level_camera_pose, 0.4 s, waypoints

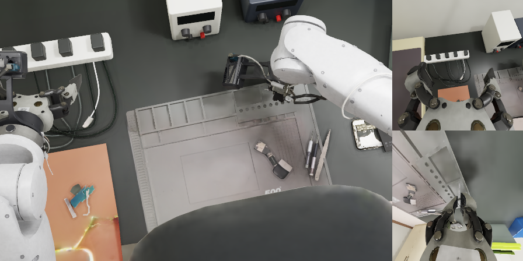R 179 1037 276, 0 100 -1, 21 1 98, 6. L -264 798 230, -3 57 82, 100 1 3, 121. Camera 1078, 0 99 17, 100 0 0
R545759319500600499521501598006 L434700308497557582600501503121

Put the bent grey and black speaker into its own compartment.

R544758315500600499527501596029
